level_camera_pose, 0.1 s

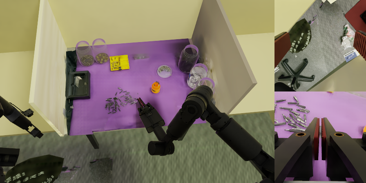R 16 1118 573, -35 39 85, 88 -17 44, 3. L -467 967 347, 4 100 2, 79 -2 -62, 86. Camera 1155, 0 87 49, 100 0 0
R504780393465539585588483544003 L383742337504600502579498438086

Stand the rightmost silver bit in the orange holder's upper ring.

R504776393465539585582469548000
